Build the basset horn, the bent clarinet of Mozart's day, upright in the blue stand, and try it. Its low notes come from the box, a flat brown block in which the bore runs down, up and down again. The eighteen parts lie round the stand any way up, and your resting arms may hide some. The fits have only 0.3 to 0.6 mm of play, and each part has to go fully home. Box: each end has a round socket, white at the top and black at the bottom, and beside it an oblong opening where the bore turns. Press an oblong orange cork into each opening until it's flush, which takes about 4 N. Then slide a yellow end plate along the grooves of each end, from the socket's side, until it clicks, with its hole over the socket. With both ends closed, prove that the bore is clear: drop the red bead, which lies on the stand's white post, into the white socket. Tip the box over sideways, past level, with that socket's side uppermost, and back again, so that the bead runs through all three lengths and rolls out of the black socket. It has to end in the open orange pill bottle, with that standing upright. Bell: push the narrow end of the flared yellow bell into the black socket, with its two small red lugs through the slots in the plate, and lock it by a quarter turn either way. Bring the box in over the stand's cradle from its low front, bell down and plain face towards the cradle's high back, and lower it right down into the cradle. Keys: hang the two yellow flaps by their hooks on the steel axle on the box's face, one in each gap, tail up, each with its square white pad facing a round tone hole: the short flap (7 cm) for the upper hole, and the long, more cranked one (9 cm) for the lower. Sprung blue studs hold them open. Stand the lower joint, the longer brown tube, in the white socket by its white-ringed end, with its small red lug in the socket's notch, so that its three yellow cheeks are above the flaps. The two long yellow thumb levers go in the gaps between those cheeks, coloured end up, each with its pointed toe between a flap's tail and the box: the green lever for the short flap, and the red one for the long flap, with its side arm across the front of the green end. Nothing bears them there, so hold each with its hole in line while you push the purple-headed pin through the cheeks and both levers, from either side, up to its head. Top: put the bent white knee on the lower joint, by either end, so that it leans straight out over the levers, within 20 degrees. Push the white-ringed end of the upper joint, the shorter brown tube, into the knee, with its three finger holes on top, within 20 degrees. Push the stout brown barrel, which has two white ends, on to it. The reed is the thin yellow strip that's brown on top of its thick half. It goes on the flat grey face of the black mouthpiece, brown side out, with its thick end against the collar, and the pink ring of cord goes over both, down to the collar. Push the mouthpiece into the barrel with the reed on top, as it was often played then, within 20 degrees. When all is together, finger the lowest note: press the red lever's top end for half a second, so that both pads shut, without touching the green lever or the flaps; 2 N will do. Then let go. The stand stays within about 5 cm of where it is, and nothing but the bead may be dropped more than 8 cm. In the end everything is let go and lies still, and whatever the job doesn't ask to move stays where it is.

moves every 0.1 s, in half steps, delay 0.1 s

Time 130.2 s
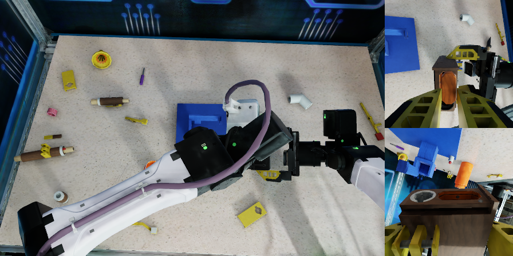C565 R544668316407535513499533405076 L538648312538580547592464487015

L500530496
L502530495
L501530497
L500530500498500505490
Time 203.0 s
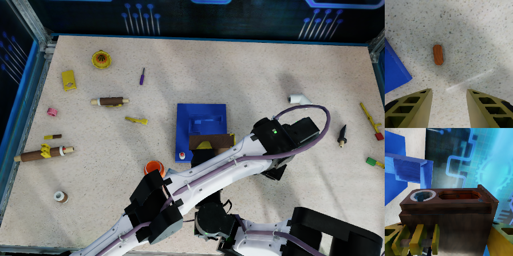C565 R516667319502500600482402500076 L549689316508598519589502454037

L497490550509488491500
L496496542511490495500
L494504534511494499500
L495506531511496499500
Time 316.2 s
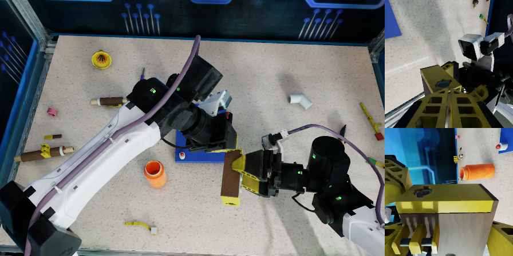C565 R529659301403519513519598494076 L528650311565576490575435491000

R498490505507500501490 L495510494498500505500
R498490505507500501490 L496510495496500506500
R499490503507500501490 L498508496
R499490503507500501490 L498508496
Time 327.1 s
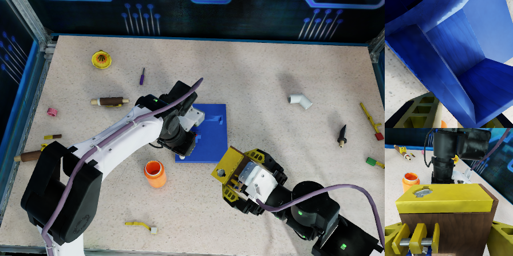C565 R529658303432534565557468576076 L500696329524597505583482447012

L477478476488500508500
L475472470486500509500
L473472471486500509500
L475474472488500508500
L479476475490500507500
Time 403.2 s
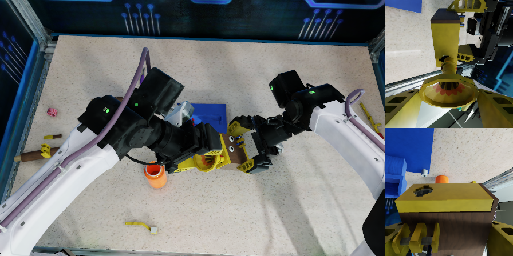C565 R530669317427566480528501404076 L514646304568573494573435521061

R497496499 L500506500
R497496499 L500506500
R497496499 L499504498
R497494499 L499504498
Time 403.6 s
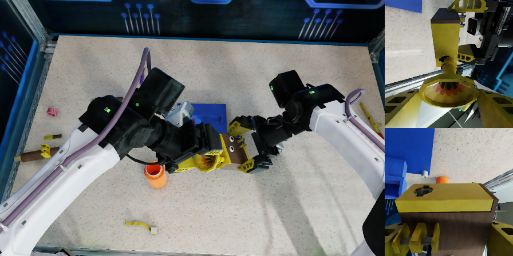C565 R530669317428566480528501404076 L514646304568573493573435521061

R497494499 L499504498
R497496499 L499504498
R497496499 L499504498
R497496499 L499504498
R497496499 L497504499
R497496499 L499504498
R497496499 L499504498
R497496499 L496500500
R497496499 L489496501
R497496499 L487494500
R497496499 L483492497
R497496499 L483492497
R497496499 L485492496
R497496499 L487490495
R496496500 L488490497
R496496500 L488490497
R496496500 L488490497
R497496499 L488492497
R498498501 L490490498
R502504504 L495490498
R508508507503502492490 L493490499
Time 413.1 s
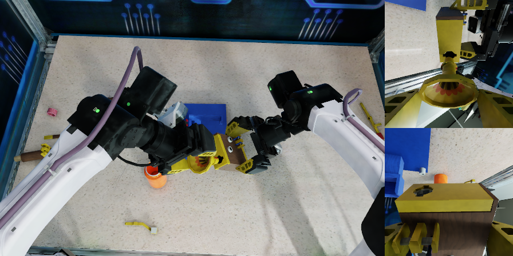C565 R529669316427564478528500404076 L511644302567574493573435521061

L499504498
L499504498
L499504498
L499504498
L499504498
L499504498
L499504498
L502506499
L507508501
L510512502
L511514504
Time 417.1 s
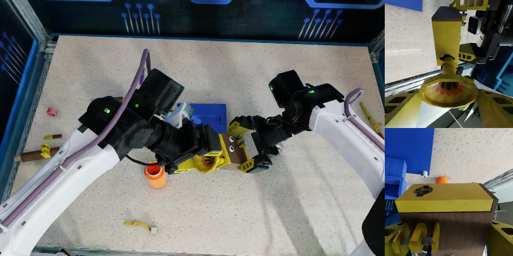C565 R530669317428566479528501404076 L514647303568573493573435521061

R497496499
R497496499
R497496499 L494498501
R497496499 L491494500
R497496499 L488492499
R497496499 L485488501
R497496499 L485488501
R497496499 L488488499
L490492498
L490492498
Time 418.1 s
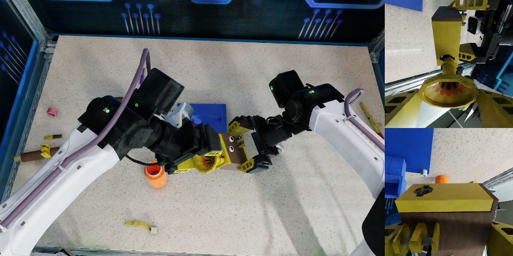C565 R530669317427565479528501404076 L514646303568573493573435521061

L490492498
L490492498
L491492500
L494492501
L496492500
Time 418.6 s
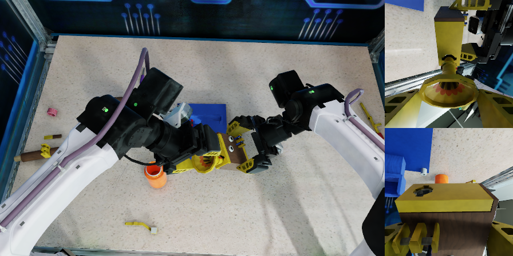C565 R530668316426564479528501404076 L513646303567574493573435521061

R503504501 L497494499
R505506502 L499494498
R505506502 L499494498
R505506502 L499494498
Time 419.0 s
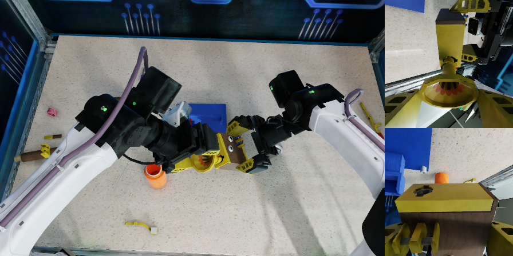C565 R529668316426563479528501404076 L512646304567574493574435521061

R505506502 L499496498
R505506502 L499496498
R505506502 L499496498
R505506502 L499496498
R505506502 L499496498
R505506502 L499496498
R504504503 L499496498
R504504503
R503504501 L502496499
R503504501 L506492504
R503504501 L507492505505500496490
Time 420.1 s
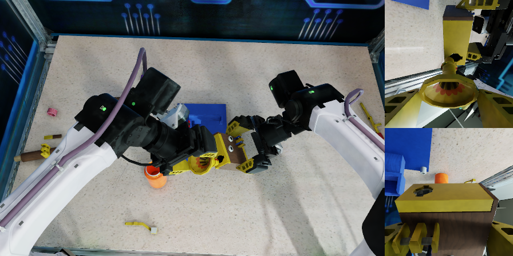C565 R529668316426564479528501404076 L511647302565575491575438523061

L507492505505500496490
L507492505505500496490
L507492505505500496490
L507492505505500496490
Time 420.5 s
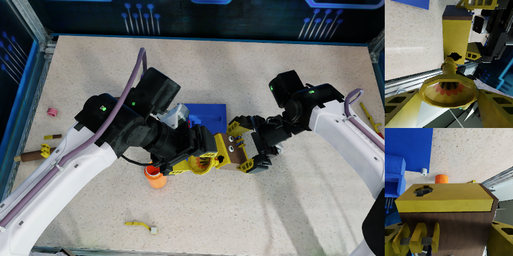C565 R530669317427565479528501404076 L511647302566575491575437522061

L506494504
L504494503
L502496499
hold
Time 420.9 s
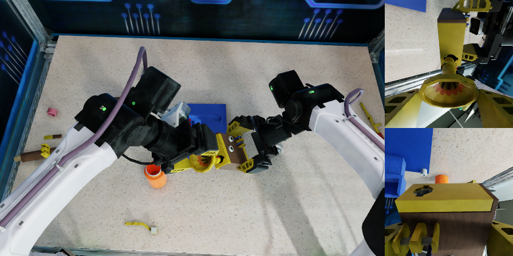C565 R530669317427565479528500404076 L512646303567574493574436521061

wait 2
L503500496
L507502497
L508504498
L508508498
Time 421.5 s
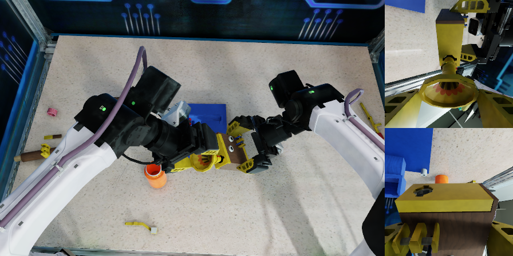C565 R530669317427565479528500404076 L512646304567574493573435521061

L508512498
L510516497
L507516497
L505518496
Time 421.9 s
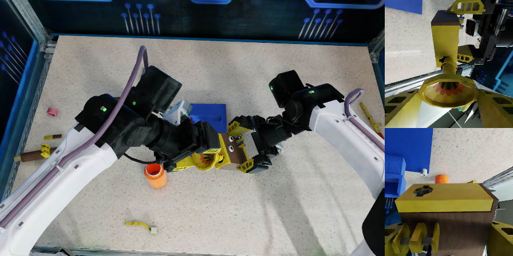C565 R530669317427565479528501404076 L513645304568573494572434521061

L503518496
L502520495
L502520495
L500520496495502504490
L500518496
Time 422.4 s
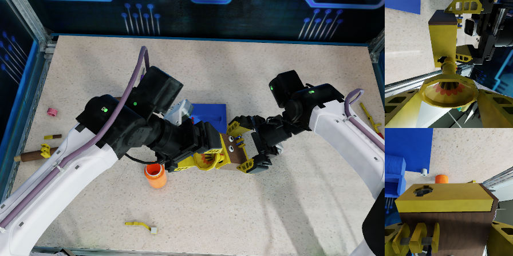C565 R530669317427565479528501404076 L514645304568573494572434520061

L499516498
L499516498
L499514498
L500512500
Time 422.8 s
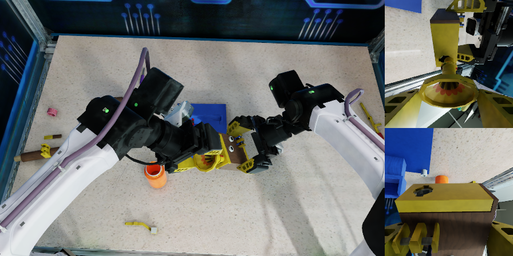C565 R530669317427565479528501404076 L514646304568573494573434521061

L500510500
L500510500
L500510500
L500510500
L500508500
R497496499 L500506500
R497496499 L500506500
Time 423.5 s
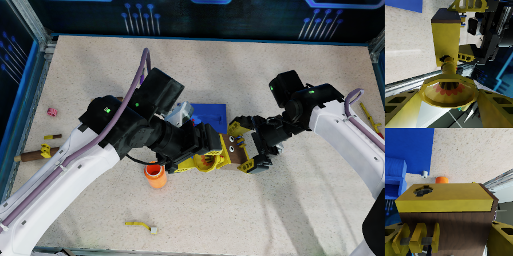C565 R530669317428566479528501404076 L514647304568573493573435521061

R496494497 L499504498
R496494497 L499504498
R495494498
R496494497
R496494497
R497494499
R496494497
R497494499
R497494499
R497494499
R497494499 L496500500
R497496499 L489496501
R497496499 L486492498
R497496499 L484488499
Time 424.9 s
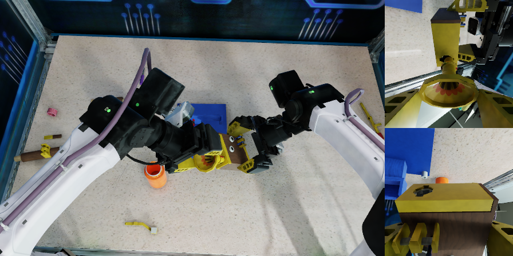C565 R530669317428566480528501404076 L514647304568573493573435520061

R497496499 L486488498
R497496499 L487488500
R497496499 L488488499
R497496499 L488488499
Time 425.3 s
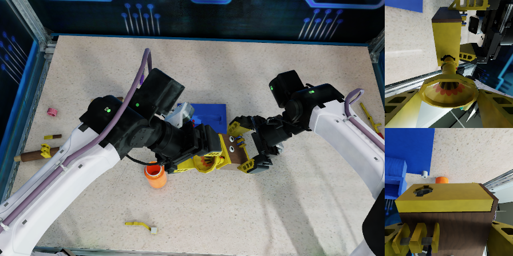C565 R530669317428566479528501404076 L514647303567574493574435519061

R497496499 L488486499
R497496499 L488488499
L490488498
L494486501
L496488502
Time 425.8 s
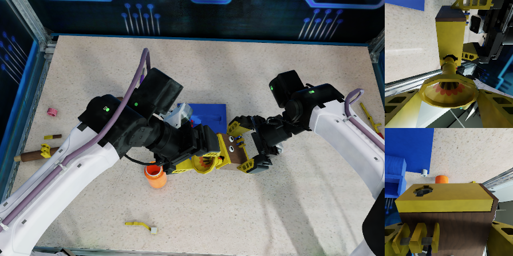C565 R530669317427565479528501404076 L513647303567574492574436520061

L496490502
L496492502
R503504501 L498492501
R503504501 L498494501
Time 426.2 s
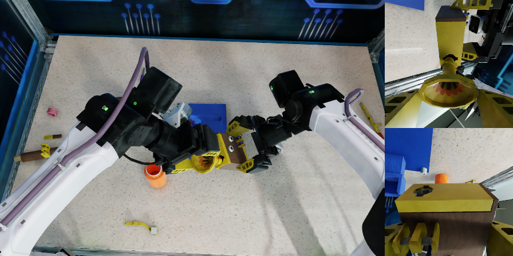C565 R530668316426564479528501404076 L512646303567574491574436521061

R503504501 L498494501
R503504501 L499494503
R504504503 L499496503
R503504501 L501496502
R503504501 L501496502
R503504501 L501496502
R504504503 L500496500
R504504503 L500496500
R503504501 L500496500
R503504501 L500496500
R503504501 L500496500
R503504501 L498492501500498500490
R503504501 L496490502499498503490
R504504503 L496490502
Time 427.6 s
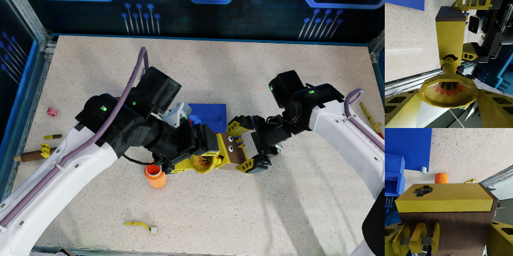C565 R529668316426564479528500404076 L512646303566574492574436521061

R504504503 L504488503
R504504503 L507490505
R503504501 L507492505
R503504501 L509492505
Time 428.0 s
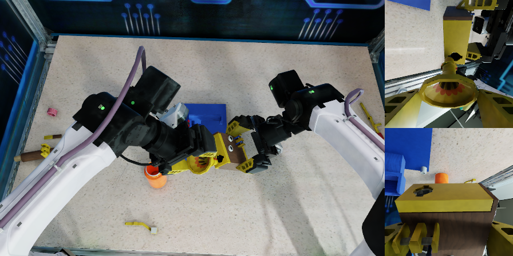C565 R529668316426564479528500404076 L511646302564576492576438522061

R503504501 L507496505
R503504501 L506498504
R503504501 L506498504
R503504501 L506500504
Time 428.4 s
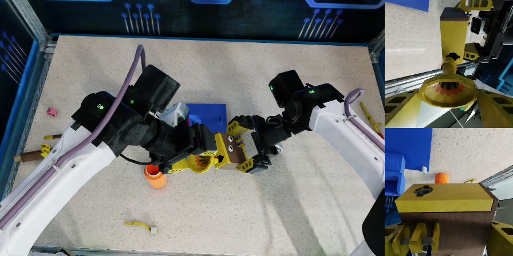C565 R529668316426564479528500404076 L511645303565576493575438522061

R503504501 L506500504
R503504501 L505502502
L505502502
L505502502
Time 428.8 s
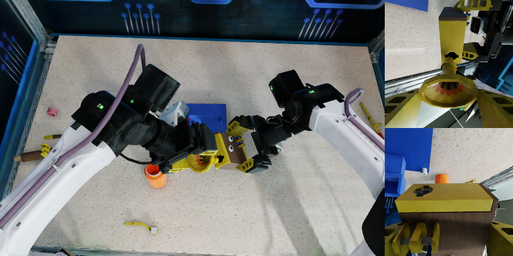C565 R530668317427565479528500404076 L511645303565575492575437522061

L504500503
hold
hold
hold
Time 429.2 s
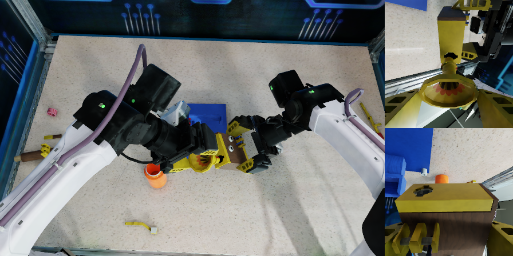C565 R530668317427565479528500404076 L511645303566575492575437522061

hold
L504504498
L508506498503502496490
L508508498
L507512497
L505516493
L502520490
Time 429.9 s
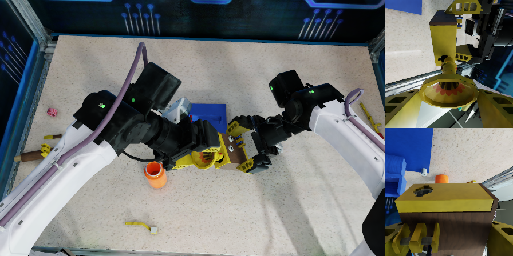C565 R530668317427565479528500404076 L513644305568573494573434520061

L504526489495500503490
L504530489495500503490
L504528489495502504490
L501522488495502504490
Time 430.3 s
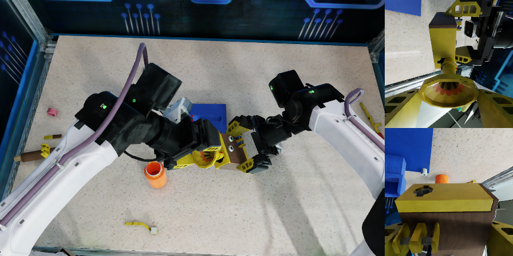C565 R530668317427565479528500404076 L513645305568573495572434520061

L501518488495502504490
L501520488495502504490
L501518488
L501518488
L500516491
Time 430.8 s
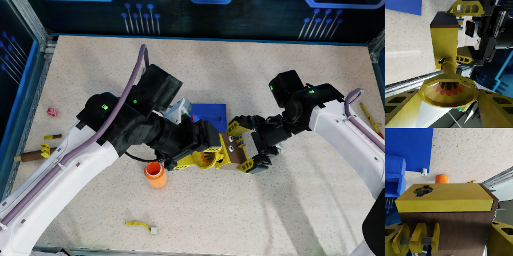C565 R530669317427565479528501404076 L513646305568573494573434521061

L499512494
L499510494
R496496497 L497508495
R496496497 L497506495
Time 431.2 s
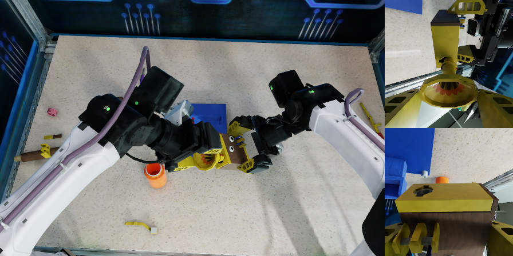C565 R530669317428566480528501404076 L514646305568573494573435521061

R496494497 L498506496
R496494497 L498504496
R496494497 L498504496
R496496497 L496504497
R495496498 L496504497
R495496498 L496504497
R497496499 L496504497
R497496499 L496504497
R497496499 L498504496
R496496497 L499504498
R497496499
R497496499
R496496500
R496496500
R496496500 L493504499
R496496500 L488506494
R496496500 L492502493
R496496500 L498496492
R504502505 L498490496
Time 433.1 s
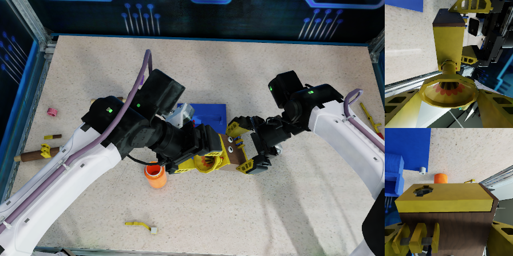C565 R529668316426563478529500404076 L514648304567573492573435521061

R508508507503502492490 L498486501
R508510507503502492490 L494486505
R507510505503502492490 L492486511
R507508505503502492490 L490488511
R507508505503502492490 L487490511
R507506505504500494490 L486490507
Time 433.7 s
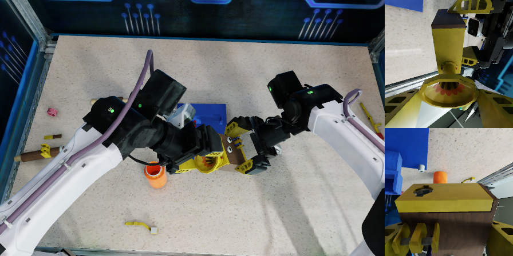C565 R529668316426563477529500404076 L514648304567574492573435521061

R506506504504500494490 L485490505
R504506505 L488490499
R504506505 L491490495
R504506505 L491488495
R504504505 L492486497
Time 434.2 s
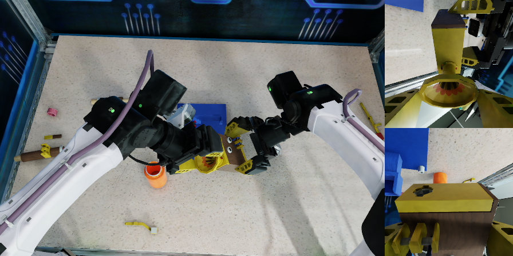C565 R529668316426564478529499404076 L514649304567574492574436521061

R504502505 L493484499
R504500505 L494482501
R502498504 L493482503
L490482507
